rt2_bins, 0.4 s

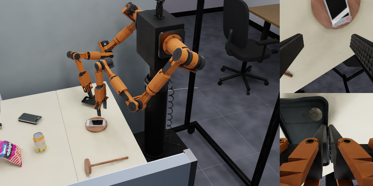R 386 -285 46, -18 14 -97, -71 -71 3, 3. L 396 60 153, 0 0 -100, -68 -73 0, 71. Base. Camera 752 1532 1319, -32 -76 -56, -92 38 0

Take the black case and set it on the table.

0 131 129 127 129 126 128 255 128 128 128 128 128 128 0 128 128 128
